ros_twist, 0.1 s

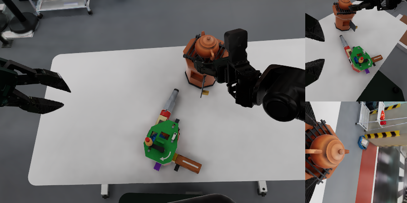R 640 -132 206, 84 21 -51, 25 -97 1, 95. L 388 259 384, 15 -55 -82, -64 58 -51, 38. Camera 155 -3 854, 42 9 -90, 3 -100 -9

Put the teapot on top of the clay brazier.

right_twist: {linear: {x: -0.136, y: -0.036, z: 0.164}, angular: {x: 0.00, y: 0.00, z: 0.00}}
right_gripper: {position: 0.095}
left_twist: {linear: {x: 0.000, y: 0.000, z: 0.000}, angular: {x: 0.00, y: 0.00, z: 0.00}}
left_gripper: {position: 0.038}
